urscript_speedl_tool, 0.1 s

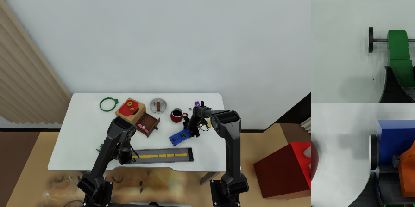R 200 999 459, -15 99 -8, 47 0 -88, 60. L -313 1035 354, -65 64 42, 53 -1 85, 26. Camera 1065, -1 82 57, 100 1 0

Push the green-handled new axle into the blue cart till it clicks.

speedl(in_tool([0.000, 0.000, 0.000, 0.00, 0.00, 0.00]), a=5) # right
rq_move(207) # right
speedl(in_tool([-0.045, 0.047, -0.151, -0.65, -0.04, 0.62]), a=5) # left
rq_move(255) # left
